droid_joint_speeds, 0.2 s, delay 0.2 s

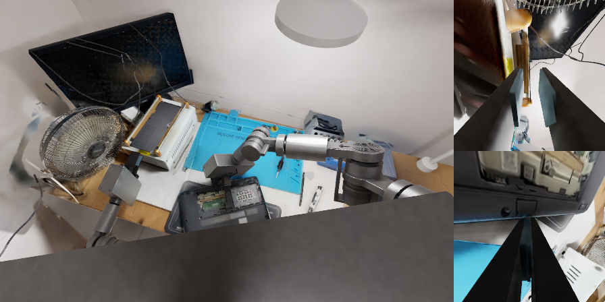R joints 142 -98 0 50 78 -46 42, 385 -8 28, -3 51 -86, -16 85 51, 0. L joints -73 -97 109 -76 10 -28 -86, 470 247 118, 94 -35 1, -1 0 100, 17. Torso joints 48. Base. Head -9 60. Camera 76 -10 769, 49 -7 -87, -15 -99 0

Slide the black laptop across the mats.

[0.00, 0.04, -0.09, 0.15, -0.05, 0.01, 0.09, 1.00, 0.00, 0.00, 0.00, 0.00, 0.00, 0.00, 0.00, 0.80, 0.000, 0.000, 0.000, 0.00, 0.00, 0.00]
